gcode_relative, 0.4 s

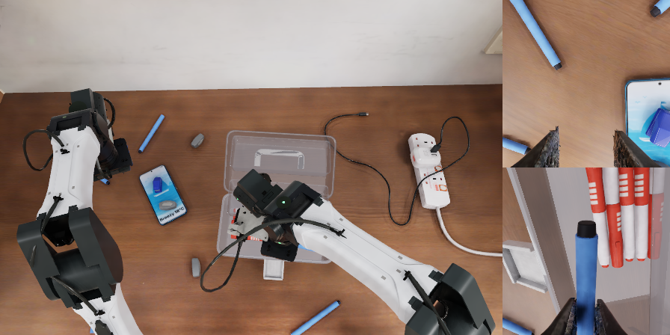R 266 -3 119, 10 -1 -100, 96 -25 10, 10. L 440 387 108, 14 16 -98, 38 -92 -10, 34. Camera 58 47 878, 45 1 -89, 0 -100 -2

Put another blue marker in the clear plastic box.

T1 G91 G1 X13.6 Y30.6 Z-58.5 A-1.0 B0.0 C4.6 S0.0
T2 G91 G1 X33.7 Y67.1 Z-42.1 A-1.9 B-4.6 C20.4 S40.0
